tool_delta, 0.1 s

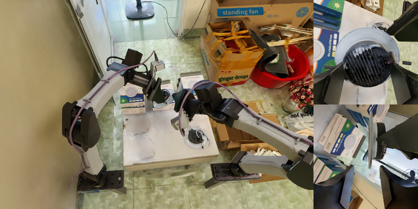R 72 661 409, -72 59 36, -52 -81 27, 45. L 4 678 446, 86 50 -3, 23 -45 -86, 75. Camera 896, -2 86 51, 100 2 0

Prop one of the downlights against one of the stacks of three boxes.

R499503516499500500501 L496495500503498499458
